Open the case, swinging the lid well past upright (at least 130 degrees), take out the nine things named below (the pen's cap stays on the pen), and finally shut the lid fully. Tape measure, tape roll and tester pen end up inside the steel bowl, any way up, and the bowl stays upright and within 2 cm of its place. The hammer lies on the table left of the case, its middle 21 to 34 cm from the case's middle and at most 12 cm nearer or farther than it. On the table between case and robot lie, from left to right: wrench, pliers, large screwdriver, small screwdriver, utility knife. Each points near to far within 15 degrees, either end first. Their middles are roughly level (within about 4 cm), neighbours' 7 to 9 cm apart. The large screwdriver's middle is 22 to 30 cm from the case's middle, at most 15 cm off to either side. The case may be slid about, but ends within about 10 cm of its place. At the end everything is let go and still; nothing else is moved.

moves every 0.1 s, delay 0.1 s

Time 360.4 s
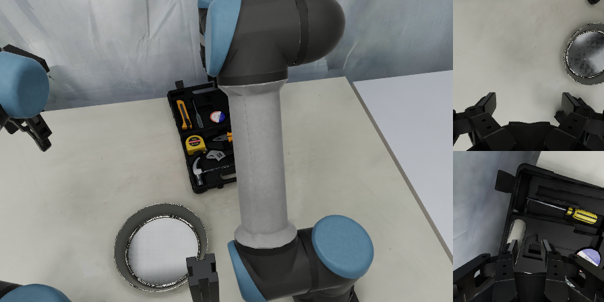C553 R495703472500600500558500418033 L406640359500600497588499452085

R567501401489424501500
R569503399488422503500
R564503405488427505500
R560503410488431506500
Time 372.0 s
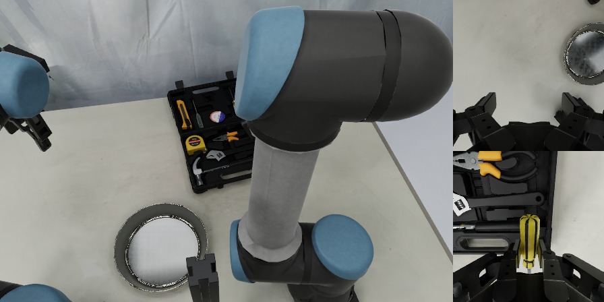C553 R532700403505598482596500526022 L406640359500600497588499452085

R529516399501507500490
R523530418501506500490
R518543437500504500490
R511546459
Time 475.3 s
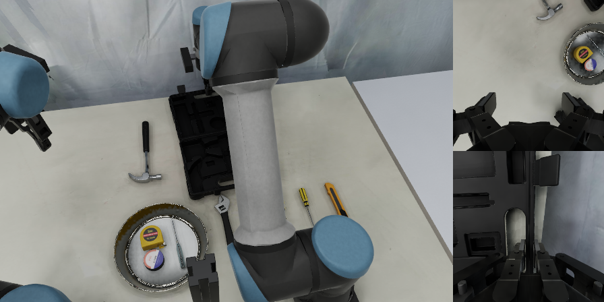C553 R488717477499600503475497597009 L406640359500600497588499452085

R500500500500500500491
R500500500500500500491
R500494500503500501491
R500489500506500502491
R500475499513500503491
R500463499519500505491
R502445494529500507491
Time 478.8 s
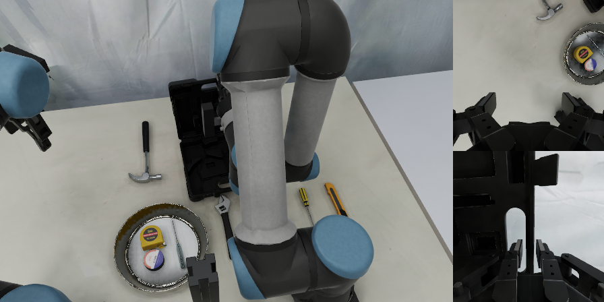C553 R499664434476512596498401512023 L406640359500600497588499452085

R500500498459500489500
R500500496457500489500
R500499494455499488500
R500498491454499488500
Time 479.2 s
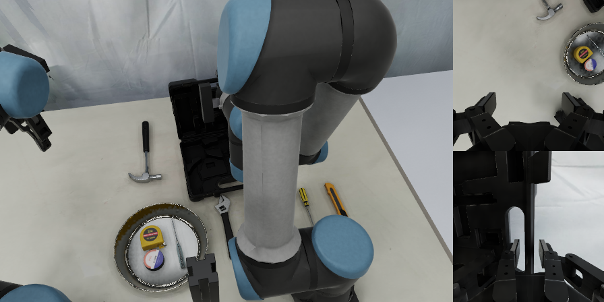C553 R500665435478542588491409541027 L406640359500600497588499452085

R501497489452499488500
R502495483450499487500
R503494479448499487500
R506494466447499487500
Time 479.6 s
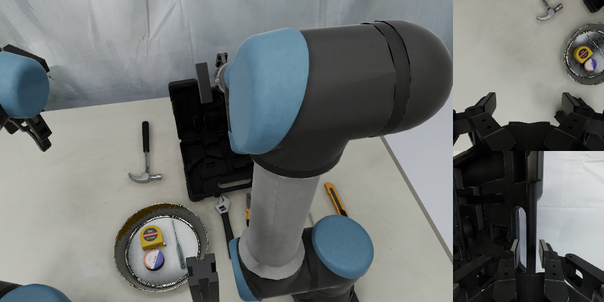C553 R500666435482570569484428568027 L406640359500600497588499452085

R509494455446499486500
R511496448445499486500
R512497444445499486500
R511499447446499486500
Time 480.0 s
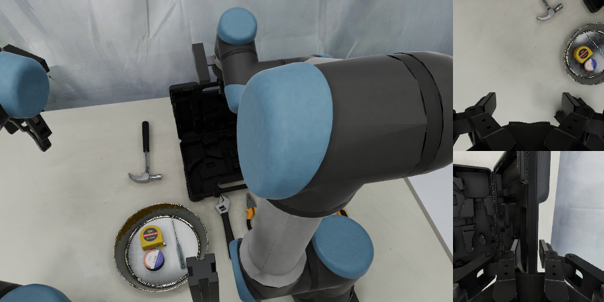C553 R501666428490592538478461589027 L406640359500600497588499452085

R510499452448499487500
R507498465450499488500
R504498477452499488500
R501496490453499488500
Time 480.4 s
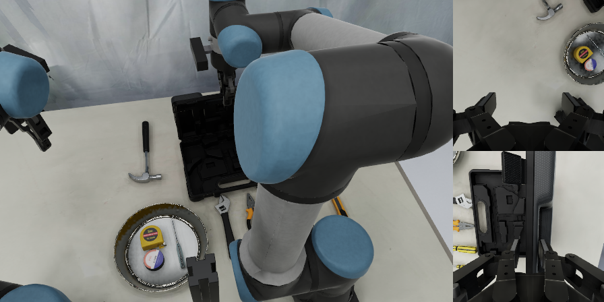C553 R504667417501600495476505597027 L406640359500600497588499452085

R499495499454499488500
R498494504454499489500
R497494506454500489500
R497495506454500489500
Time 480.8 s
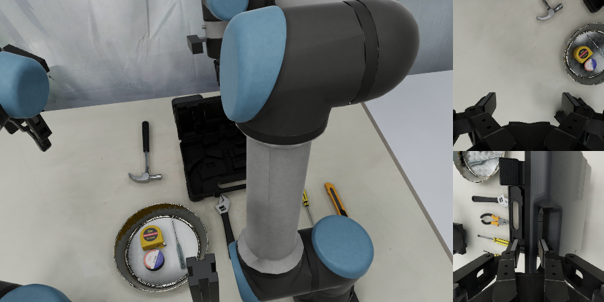C553 R504666416510590457478544587027 L406640359500600497588499452085

R497495506454500489500
R498496504461499490473
R498497503467499492473
R499498502478499494473
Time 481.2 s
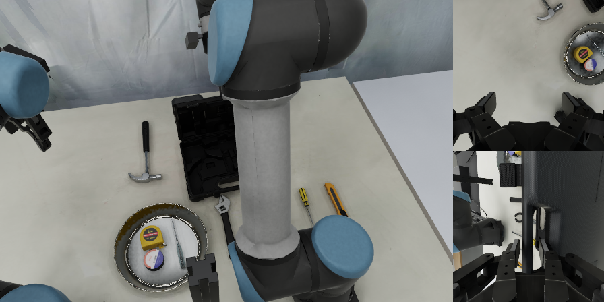C553 R504666418517567428484574565027 L406640359500600497588499452085

R499498501486499496490
R499499501492499498487
R499499500496499499488
R499499500498499500489
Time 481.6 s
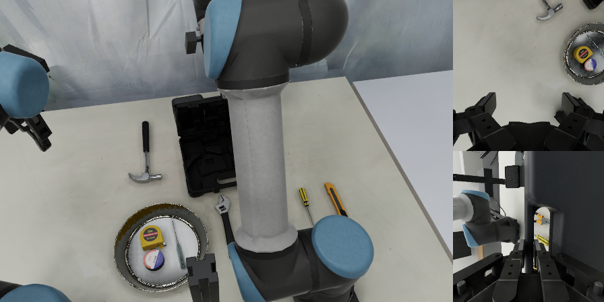C553 R504665418520555419487583554011 L406640359500600497588499452085

R499499500499499500489
hold
hold
hold
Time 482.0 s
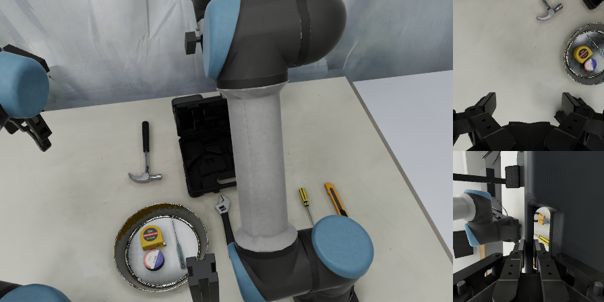C553 R504665418520554418487584552011 L406640359500600497588499452085

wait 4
R501501495503500501490
R502503491506500501490
R505507478513500503490
R508511466520500505490
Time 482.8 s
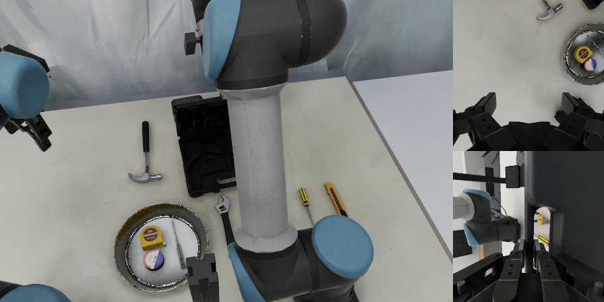C553 R504666417520556419486583554011 L406640359500600497588499452085

R512520451529501507490
R515528439537501509490
R517543438543501511490
R518556440548501512490
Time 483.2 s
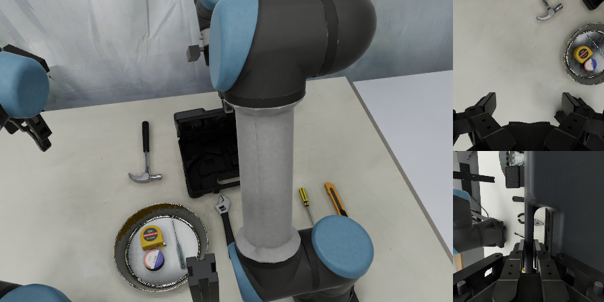C553 R506670407517572433482569570011 L406640359500600497588499452085

R517569454548500512490
R516578466547500511490
R513580482542500510490
R510578493537501509490
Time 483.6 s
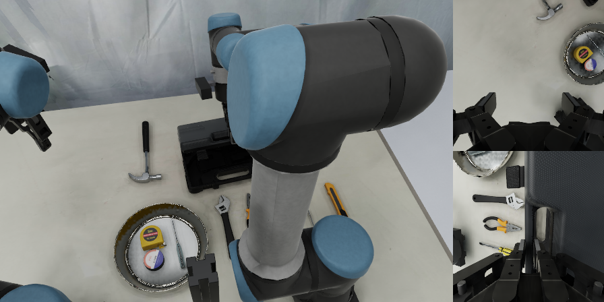C553 R510686396508594466476535591010 L406640359500600497588499452085

R507566500529501507490
R505555503523501506490
R503542503516501504490
R502533502511500503490
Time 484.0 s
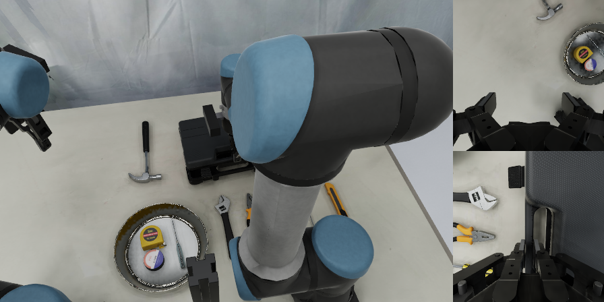C553 R512703395502600492475508597010 L406640359500600497588499452085

R502522500506500502491
R502514500503500501491
R501508499
R501504499
